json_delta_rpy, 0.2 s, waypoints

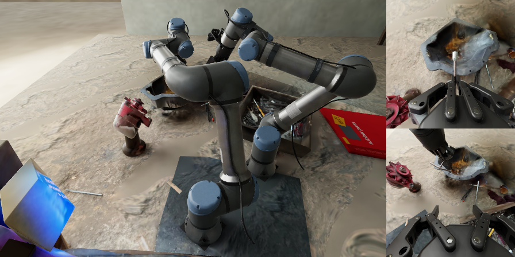R 380 -270 409, 47 2 -88, 2 -100 -1, 88. L 622 -222 332, 31 -15 -94, -43 -90 0, 9. Camera -307 589 892, 55 -56 -62, -72 -69 -1

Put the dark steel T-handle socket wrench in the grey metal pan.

{"left": {"position": {"x": 30.1, "y": -43.3, "z": 34.5}, "rotation": {"roll": 0.2, "pitch": 0.3, "yaw": -3.7}, "grip": 0.00}}
